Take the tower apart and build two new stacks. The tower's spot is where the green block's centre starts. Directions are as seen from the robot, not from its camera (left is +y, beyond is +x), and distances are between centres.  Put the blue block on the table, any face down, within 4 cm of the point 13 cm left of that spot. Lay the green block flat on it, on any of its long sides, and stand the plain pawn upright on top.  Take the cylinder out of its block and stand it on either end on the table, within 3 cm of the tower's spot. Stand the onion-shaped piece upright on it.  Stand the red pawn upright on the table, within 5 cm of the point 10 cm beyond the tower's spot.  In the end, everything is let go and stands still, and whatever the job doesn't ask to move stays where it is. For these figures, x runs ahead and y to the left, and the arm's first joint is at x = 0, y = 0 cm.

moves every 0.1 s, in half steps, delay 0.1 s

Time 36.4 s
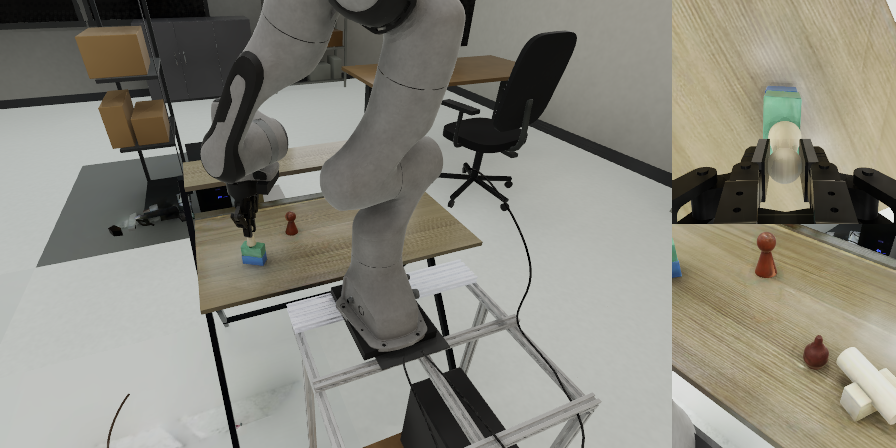C535 R448641442500600500484500401018e518498395

R503512506
R503508506
R505506505
R505506505
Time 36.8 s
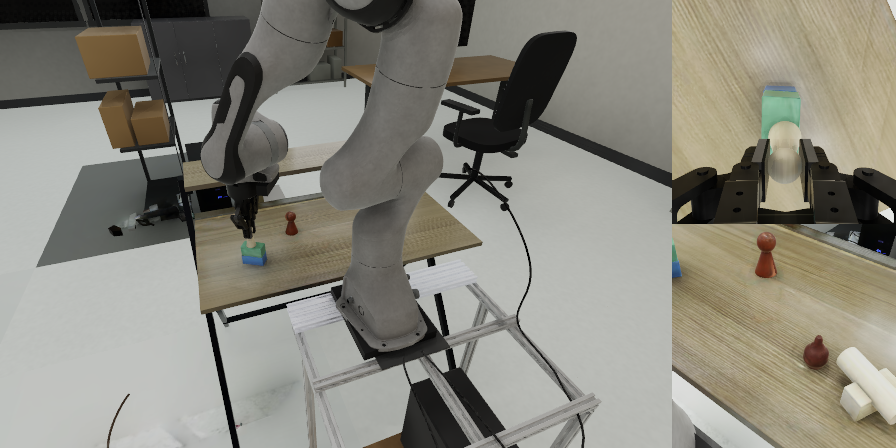C535 R448642442499600500484499401018e517498396

R505508505
R505506503
R502506502
R502504500
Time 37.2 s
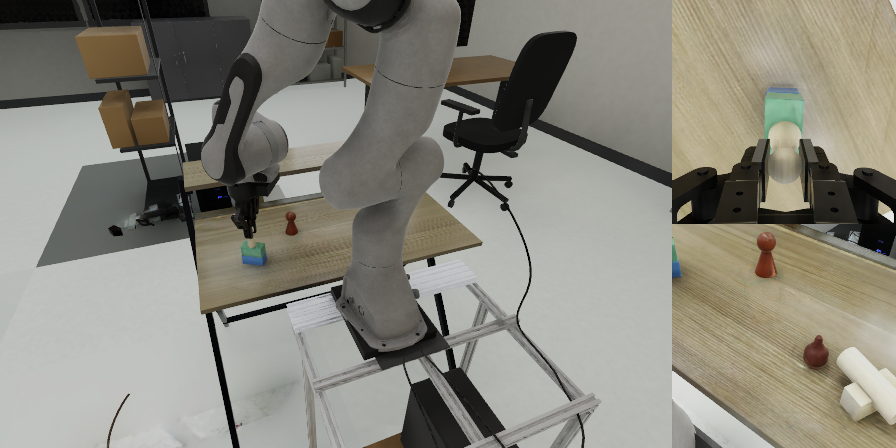C535 R448642442500600500483500401018e516499395

R502504500
R502504500
R502504500
R502504500500500500540
